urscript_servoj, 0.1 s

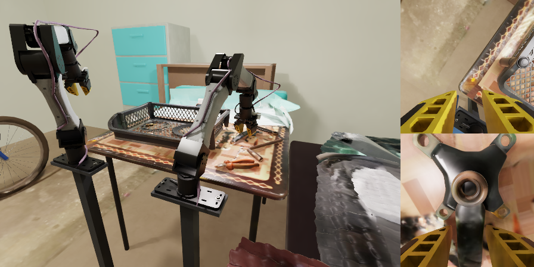R joints -7 136 112 -59 2 12, 487 -293 20, 14 -5 -99, -33 -94 0, 41. L joints 42 67 73 -75 3 7, 183 385 220, 30 20 -93, 57 -82 1, 31. Camera -414 -449 373, 85 37 -37, 40 -92 -1
servoj([-0.1150, 2.3676, 1.9631, -1.0241, 0.0277, 0.2170]) # right
rq_move(145) # right
servoj([0.7341, 1.1665, 1.2822, -1.3155, 0.0543, 0.1160]) # left
rq_move(171) # left

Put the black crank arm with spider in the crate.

servoj([-0.1155, 2.3689, 1.9579, -1.0174, 0.0272, 0.2097]) # right
rq_move(255) # right
rq_move(170) # left
